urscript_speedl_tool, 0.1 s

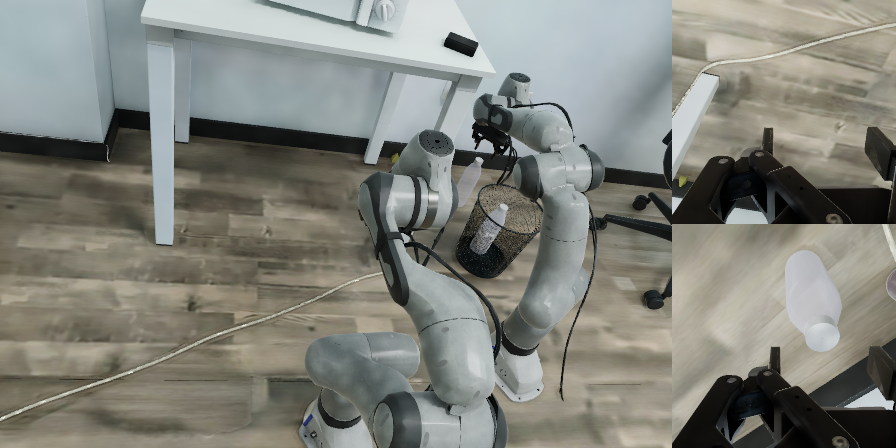R 792 1030 1515, 12 98 15, -78 0 62, 66. L 295 837 872, -2 95 32, -95 8 -29, 70. Camera 1301, 15 70 70, 98 -22 0

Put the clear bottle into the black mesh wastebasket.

speedl(in_tool([-0.011, 0.016, 0.030, -0.05, 0.00, -0.06]), a=5) # right
rq_move(62) # right
speedl(in_tool([0.000, 0.000, 0.000, 0.00, 0.00, 0.00]), a=5) # left
rq_move(53) # left
